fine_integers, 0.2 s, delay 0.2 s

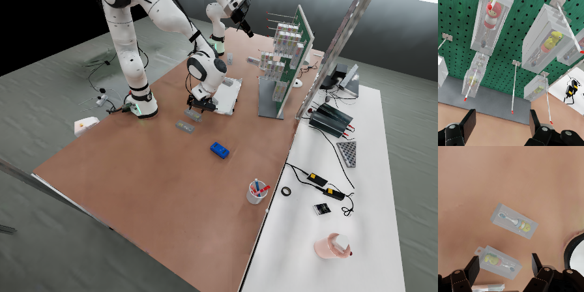R 389 -494 168, -41 -2 -91, -78 -51 36, 72. L 475 56 418, 78 6 -62, 38 -84 39, 71. Camera 851 -1152 876, -24 55 -80, 88 47 6
38930,-49390,16800,24910,-14206,-5179,7221,47464,5607,41833,25500,7921,12527,7140

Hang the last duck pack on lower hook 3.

40278,-51185,13016,20542,-18005,-4814,7184,38357,9608,39872,24268,10293,8232,7169
